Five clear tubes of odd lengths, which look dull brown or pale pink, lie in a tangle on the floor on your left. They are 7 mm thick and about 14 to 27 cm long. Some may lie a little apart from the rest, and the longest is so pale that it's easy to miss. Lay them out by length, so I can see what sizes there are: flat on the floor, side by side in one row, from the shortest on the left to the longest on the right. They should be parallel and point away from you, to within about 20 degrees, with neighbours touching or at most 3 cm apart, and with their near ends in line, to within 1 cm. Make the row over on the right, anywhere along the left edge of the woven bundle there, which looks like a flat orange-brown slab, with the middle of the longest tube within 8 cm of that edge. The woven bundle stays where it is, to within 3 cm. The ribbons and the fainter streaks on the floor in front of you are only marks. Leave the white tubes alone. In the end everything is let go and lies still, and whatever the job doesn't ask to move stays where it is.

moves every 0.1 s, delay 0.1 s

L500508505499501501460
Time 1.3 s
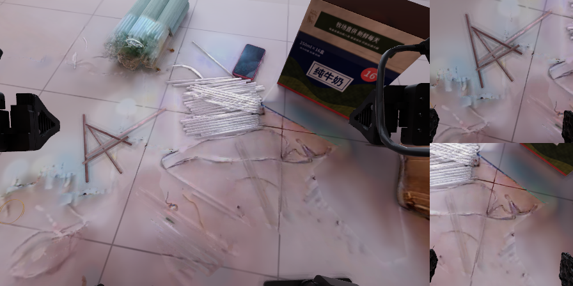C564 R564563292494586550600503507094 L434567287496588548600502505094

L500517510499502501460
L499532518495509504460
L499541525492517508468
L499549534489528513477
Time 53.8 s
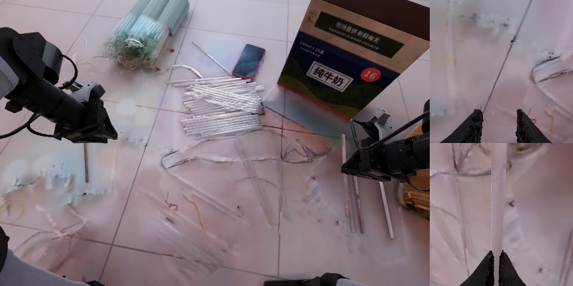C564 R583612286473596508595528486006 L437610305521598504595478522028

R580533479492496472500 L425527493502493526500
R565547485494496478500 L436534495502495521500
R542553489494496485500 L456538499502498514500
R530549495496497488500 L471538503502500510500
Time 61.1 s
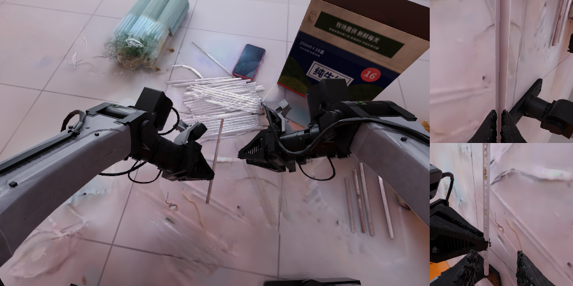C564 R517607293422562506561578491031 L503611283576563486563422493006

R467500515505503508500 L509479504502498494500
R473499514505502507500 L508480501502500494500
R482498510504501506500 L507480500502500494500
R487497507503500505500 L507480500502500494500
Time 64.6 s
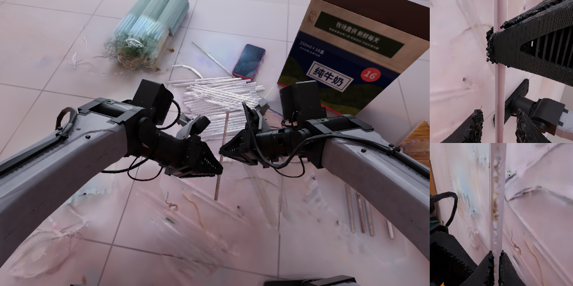C564 R508609297417555511555583494006 L504603284580559488558419491028

R571501486498500490500 L458473504
R579499482497498485500 L458473499
R586497480497496477500 L460474495496502500500
R590501475495494471500 L461474494496502499500
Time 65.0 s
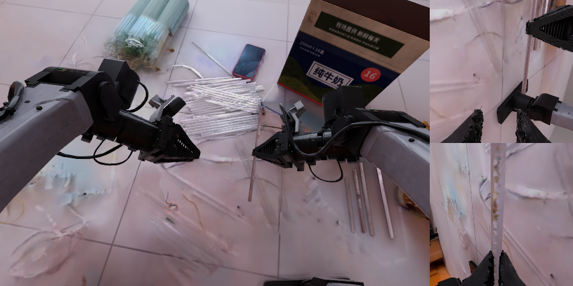C564 R529610297422561516560579490006 L491594289580560492559420489028

R592504469492493467500 L467478492496502499500
R594505467490493466500 L472482491495502500500
R596504466489494465500 L483489490495502500500
R597503466488494465500 L490494490495502500500
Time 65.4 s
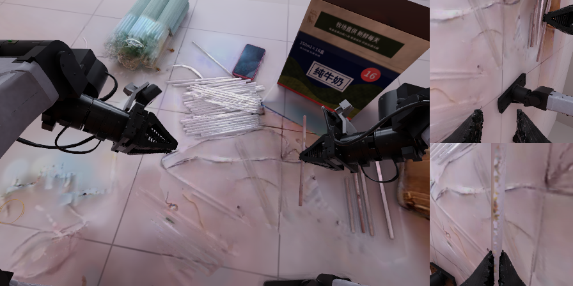C564 R557610294442580516580559489006 L482587291581559492558419489028

R598502466487494465500 L495498491495502501500
R599502467487495465500 L495499494496501501500
R598508468487495466500 L495499496497500501500
R597514469488496467500 L495499496497499501500
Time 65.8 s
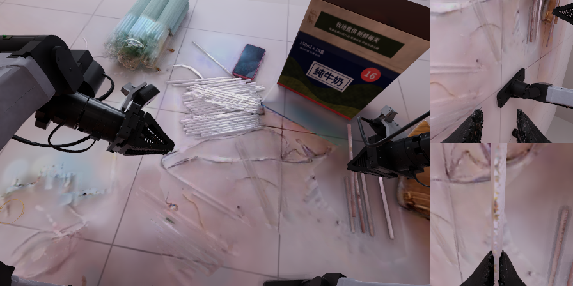C564 R585612289470595510594531487006 L481587289580558489557419489028

R583530476490496473500 L496499497
R571542483493496478500 L497499498
R547549487494497485500 L498499499
R530551489495497490500
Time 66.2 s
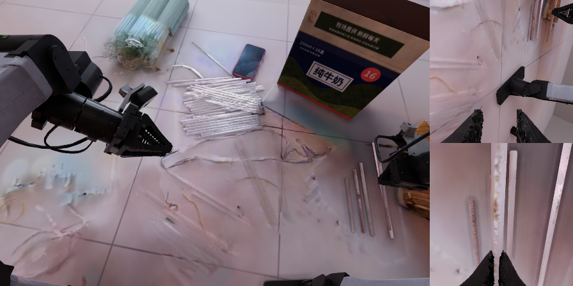C564 R606624283490599503599511487006 L480586288580559488558419491028

R522539493497498491500
R519528495498499492500
R518514495498500492500
R516506493497501493500
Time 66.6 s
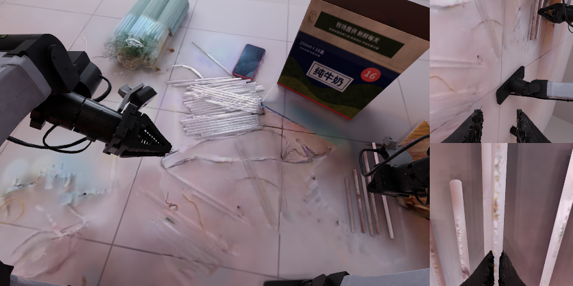C564 R608635283492600503599508489006 L480586288580559488558419491028

R514502491496501495500
R511501489495501496500
R510501488495501496500
R510500488495501496500
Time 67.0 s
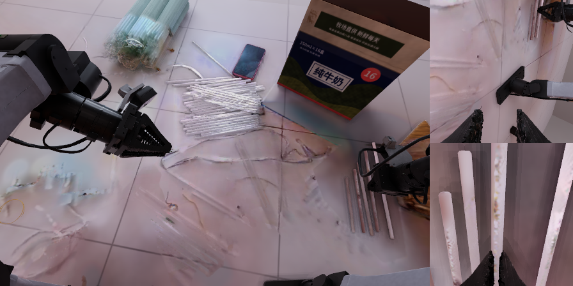C564 R609636284494600505599506490006 L480586288580559488558419491028

R509500489495501497500
R506500491496500498500
R502500495
R500499497
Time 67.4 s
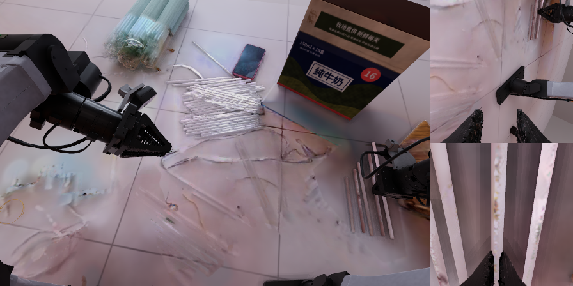C564 R612636282497600501599503489006 L480586288580559488558419491028

R498499498
R498499499
R498499499
R498499499
R498499500
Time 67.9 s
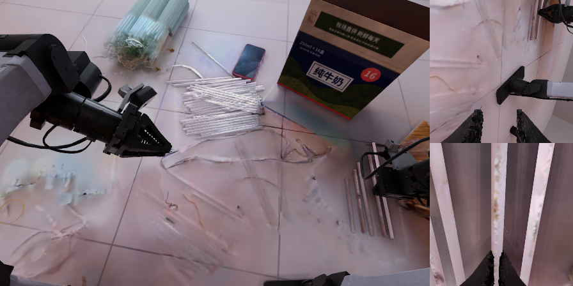C564 R612636282498600500599502489006 L480586288580559488558419491028

hold
hold
hold
hold
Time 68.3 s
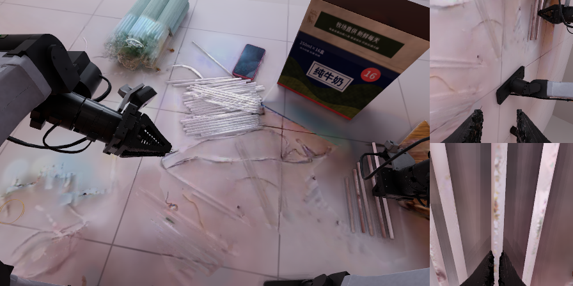C564 R611636281497600500599503489006 L480586288580559488558419491028

R500499502
R501499502
R501499502
R501499502
R501499502
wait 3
R500500501501500500514
R500500500501500500509
R500500500500500500505
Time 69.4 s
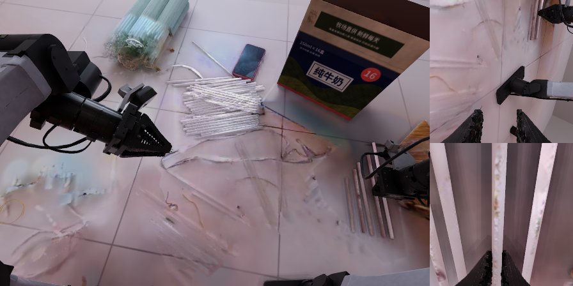C564 R612635281497600500599503489013 L480586288580559488558419491028

hold
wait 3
R500491500
R500482500
R500466500500500500525
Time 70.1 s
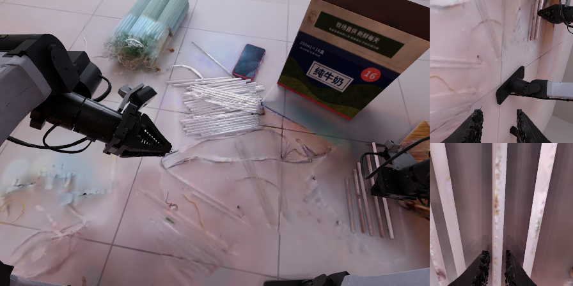C564 R612635281497600500599503489015 L480586288580559488558419492028

R499453499501500500525
R498443497501500499514
R496437495
R494441493
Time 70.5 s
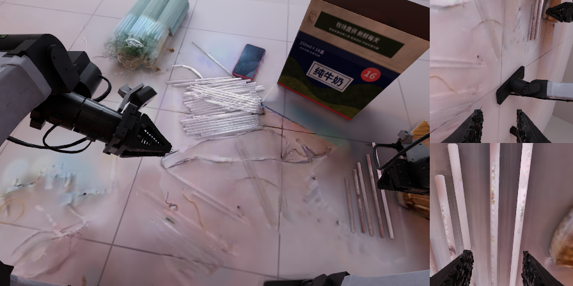C564 R613624283498600500599503489039 L480586288580559488558419492028

R493448491
R492460489
R492467490
R493477490
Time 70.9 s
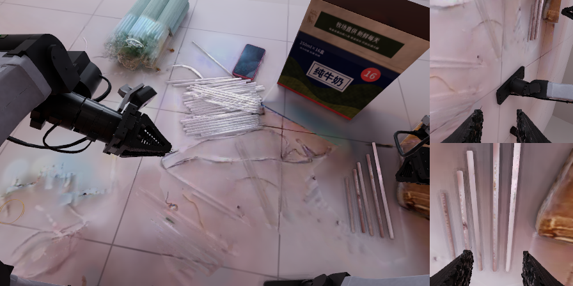C564 R613611284498600501599502489039 L480586288580559488558419491028

R494483492
R496487493
R497487495
R499487496
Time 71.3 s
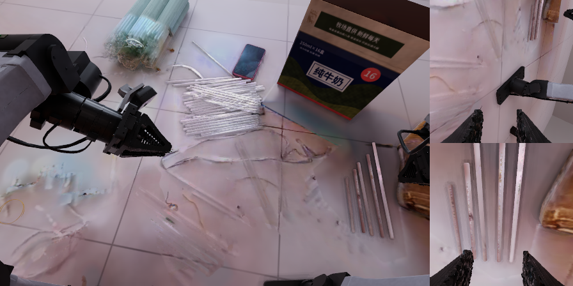C564 R612609283496600499599504489039 L480586288580559488558419491028

R499487497
R500489497
R500492498
R501497499
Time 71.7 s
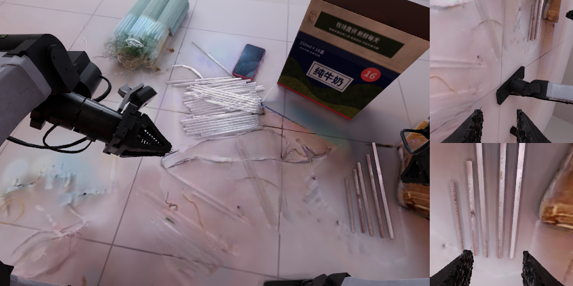C564 R611606282497600500599503489039 L480586288580559488558419491028

hold
hold
hold
hold
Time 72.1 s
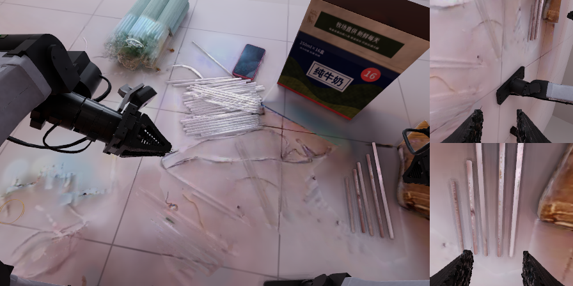C564 R612605282498600501599503489039 L480586288580559488558419491028

hold
hold
hold
hold
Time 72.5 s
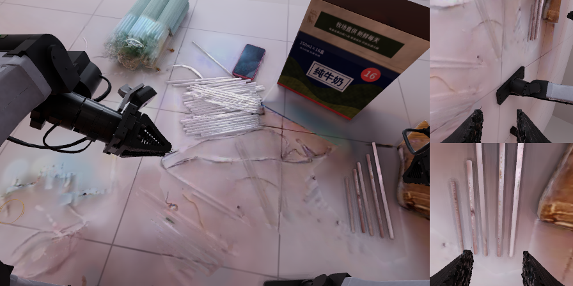C564 R612605282498600501599503489039 L480586288580559488558419491028

hold
hold
hold
hold
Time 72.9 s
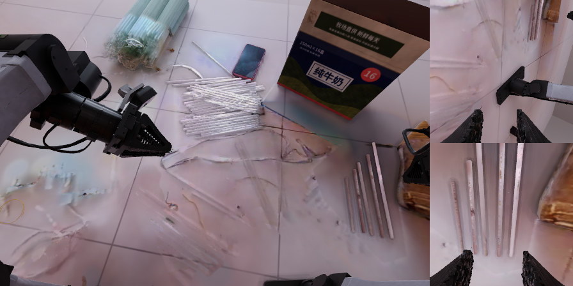C564 R612605282498600501599503489039 L480586288580559488558419491028

hold
hold
hold
hold
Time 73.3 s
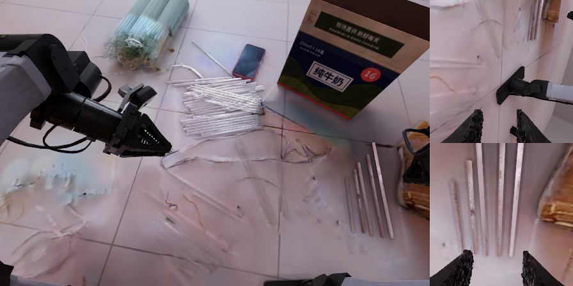C564 R612605282498600501599503489039 L480586288580559488558419491028

done
